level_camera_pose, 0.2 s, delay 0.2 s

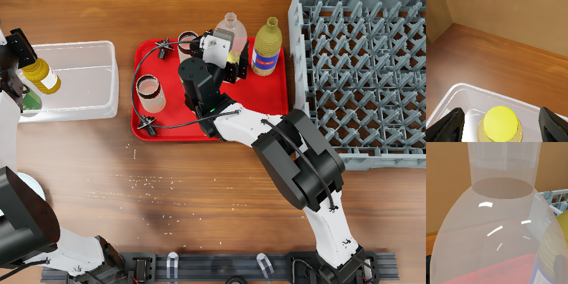R 24 732 491, 36 12 92, 93 -3 -36, 90. L -456 663 447, -35 52 78, 91 -1 41, 59. Camera 889, -2 95 31, 100 2 0
R506683373536512592593497464090 L386666362465552578591499541059

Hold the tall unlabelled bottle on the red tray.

L393667342467569565584490554048
